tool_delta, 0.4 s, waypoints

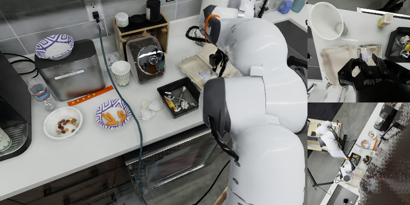R 307 650 676, 1 100 -1, -88 0 -47, 45. Camera 758, 0 81 59, 100 0 0

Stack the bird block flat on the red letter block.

R495503564500499499500
